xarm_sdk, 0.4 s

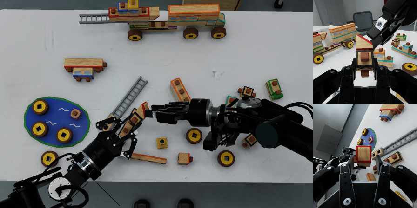R 374 32 153, 12 93 -35, 47 -37 -80, 46. L 350 84 129, 70 -70 -15, -71 -69 -11, 32. Camera 166 21 1005, 26 0 -97, -1 -100 0
right.set_servo_cartesian([374.0, 32.5, 152.8, -113.6, -28.9, 4.3])
right.set_gripper_position(445)
left.set_servo_cartesian([350.0, 83.6, 129.1, -144.1, -79.5, -81.1])
left.set_gripper_position(306)

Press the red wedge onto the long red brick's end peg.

right.set_servo_cartesian([376.0, 44.1, 148.4, -112.9, -28.2, 4.7])
right.set_gripper_position(453)
left.set_servo_cartesian([350.0, 83.6, 129.2, -144.1, -79.5, -81.1])
left.set_gripper_position(0)
